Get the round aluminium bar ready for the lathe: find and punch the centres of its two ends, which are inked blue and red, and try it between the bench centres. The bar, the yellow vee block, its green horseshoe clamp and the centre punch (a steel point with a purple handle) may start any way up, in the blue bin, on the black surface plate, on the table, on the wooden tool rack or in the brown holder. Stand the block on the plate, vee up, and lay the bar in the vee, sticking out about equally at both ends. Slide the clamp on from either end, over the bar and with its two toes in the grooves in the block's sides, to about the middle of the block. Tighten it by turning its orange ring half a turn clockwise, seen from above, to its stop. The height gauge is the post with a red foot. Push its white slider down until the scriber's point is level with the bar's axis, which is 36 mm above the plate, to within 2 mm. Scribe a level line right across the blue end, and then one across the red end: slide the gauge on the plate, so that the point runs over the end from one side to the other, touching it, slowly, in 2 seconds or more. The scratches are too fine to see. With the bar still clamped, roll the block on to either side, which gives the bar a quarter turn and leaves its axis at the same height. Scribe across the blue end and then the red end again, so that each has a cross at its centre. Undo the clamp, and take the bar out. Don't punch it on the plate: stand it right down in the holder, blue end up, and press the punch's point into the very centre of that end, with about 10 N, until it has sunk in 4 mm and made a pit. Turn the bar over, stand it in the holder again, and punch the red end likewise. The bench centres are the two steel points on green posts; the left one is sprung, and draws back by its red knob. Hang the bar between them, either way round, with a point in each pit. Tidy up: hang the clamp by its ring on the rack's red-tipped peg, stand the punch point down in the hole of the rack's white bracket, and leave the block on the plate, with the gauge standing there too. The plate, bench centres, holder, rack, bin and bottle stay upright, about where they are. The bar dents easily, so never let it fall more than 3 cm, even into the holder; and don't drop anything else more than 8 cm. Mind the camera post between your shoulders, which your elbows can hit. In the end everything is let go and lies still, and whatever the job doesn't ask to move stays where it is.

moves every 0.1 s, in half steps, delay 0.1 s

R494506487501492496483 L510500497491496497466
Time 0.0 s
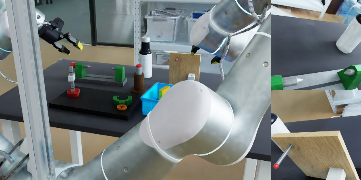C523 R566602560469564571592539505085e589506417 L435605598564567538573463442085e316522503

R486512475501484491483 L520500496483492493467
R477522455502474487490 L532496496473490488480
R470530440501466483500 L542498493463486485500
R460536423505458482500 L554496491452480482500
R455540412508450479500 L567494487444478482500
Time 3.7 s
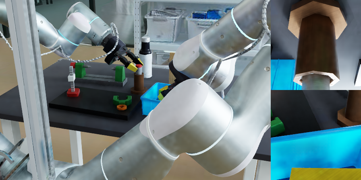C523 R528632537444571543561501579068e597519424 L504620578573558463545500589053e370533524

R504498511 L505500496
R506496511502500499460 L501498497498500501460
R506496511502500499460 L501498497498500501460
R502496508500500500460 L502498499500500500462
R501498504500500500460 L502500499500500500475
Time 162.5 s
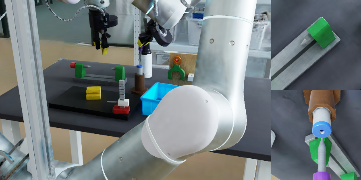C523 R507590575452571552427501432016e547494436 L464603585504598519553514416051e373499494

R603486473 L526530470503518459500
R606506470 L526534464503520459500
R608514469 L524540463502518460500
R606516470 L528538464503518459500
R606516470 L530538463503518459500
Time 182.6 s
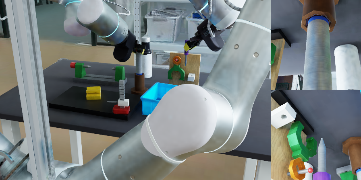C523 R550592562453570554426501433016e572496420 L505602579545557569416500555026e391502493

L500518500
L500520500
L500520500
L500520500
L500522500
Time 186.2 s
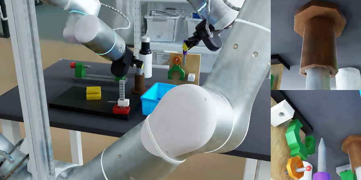C523 R548592562453570554425501433016e570495421 L501615573545557568417500555041e397503491

R414482528 L410450552
R402476534 L408462578
R394472536 L411476594
R392474535 L416480597
R394478536 L428480584
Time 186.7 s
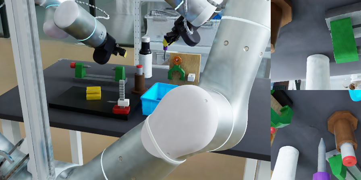C523 R528589568453570553425500434016e559493427 L483605587545558568417498556041e380501495

R394484536 L439482570
R402508534501498496490 L457484550
R409532530 L468486538
R444536516 L485492519
R477530507 L496496508
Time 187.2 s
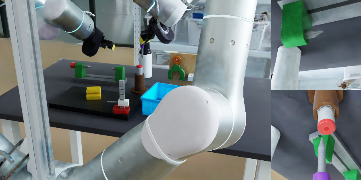C523 R505590575453571553426502433016e545493435 L471602600545558568416499555041e368505503

R500516506 L502496499
R504510505 L502496499
R499504504
R499500504
R499498504
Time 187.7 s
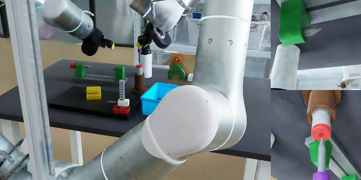C523 R504594576453571553426502433016e543495438 L471602601545557568416500555041e367505503

R499496504
R499496504
R499496504
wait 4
R500506500
R498512501
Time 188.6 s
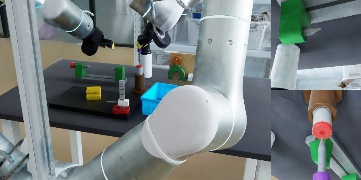C523 R504593576453571553426502433016e543495438 L471602601545557569416500555041e367505503

R500514500
R500512500
R500506500
hold
hold
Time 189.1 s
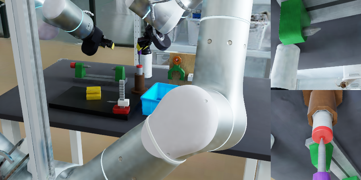C523 R504596576453571553426502433016e543496439 L471602601545557569416500555041e367505503

hold
hold
R500504500
hold
hold
hold
hold
hold
hold
hold
R500500500
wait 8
R500504500
R501508497
R501512497
R503516495
R502516493
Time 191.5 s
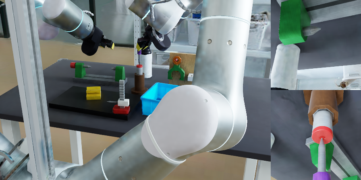C523 R504596577453570554426502433016e543496440 L471602601545557568416500555041e367505503

R502516493
R502518493
R503520491
R503520491
R503520491
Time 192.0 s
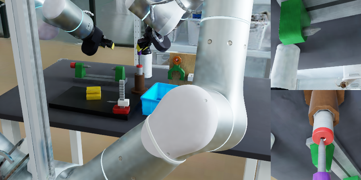C523 R504597577453570554426503433016e544496440 L471602601545557568416500555041e367505503

R503520489
R503522489
R503522489
R503522489
R505524488
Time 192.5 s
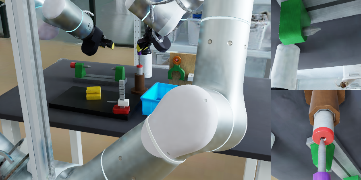C523 R504597577453569555426503433016e544496440 L471602601545557568416500555041e367505503

R505524488
R504524486
R500500500500500500490
hold
R501502497
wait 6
R501504497
R501508496
R501510496
R503512495
R502514493
R502516493
R504518492
R504520492
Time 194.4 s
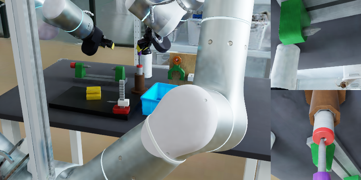C523 R504597577453569555426503433016e544497440 L471602601545557568416500555041e367505503

R504520492
R504520492
R505520490
R505522490
R505522490
R504522492
R503522491
R505522490
R505522490
R500500500500500500490
hold
R499502498
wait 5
R499476498
R499452498
R532424500502506499490
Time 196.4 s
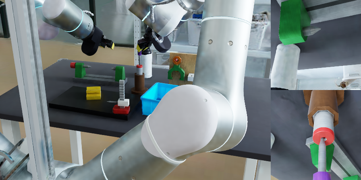C523 R504596576453569555426502433016e545496439 L471602601545557568416500555041e367505503

R564408502502512499490
R597428502502516499490
R616452502502518499490
R621482498498518501490
R621496498498518501490
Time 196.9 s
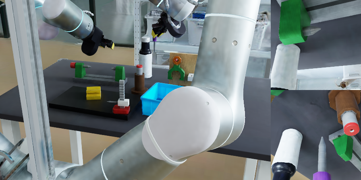C523 R523582576459570559419502442016e547491430 L471602601545557568416500555041e367505503

R619510497500518500490
R619522497500516500490
R615544496498516501490
R609558498499518503490
R582584499499518503490
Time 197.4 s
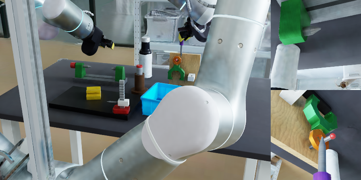C523 R550588575468570563412502453016e554493430 L471602601545557568416500555041e367505503

R561602499500518500490
R525578500498510501490
R499548498
R495514504
R496504506
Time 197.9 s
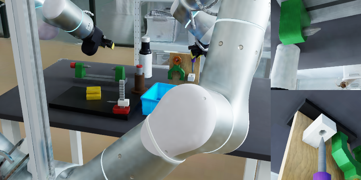C523 R560605575474571565407500462016e558498437 L471602601545557568416500555041e367505503

R499500504
R499496504
R500492506
R500492506
R500492506
R499492504
R499494504
R499494504
R499496504
R501496504
